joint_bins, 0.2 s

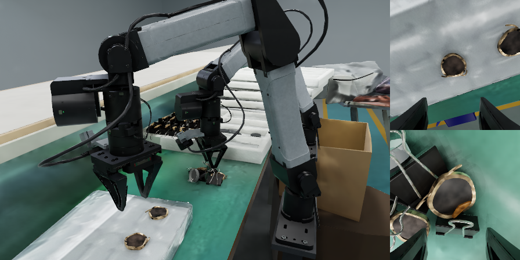R joints 46 118 84 -56 -1 9, 260 47 33, -1 0 -100, 61 -79 -1, 55. L joints 37 107 91 -75 0 57, 275 441 131, -2 0 -100, -34 -94 0, 50. Camera 1 836 411, 34 -88 -32, -93 -36 -1

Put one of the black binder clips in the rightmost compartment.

128 130 125 133 128 128 143 128 128 128 128 128 128 127
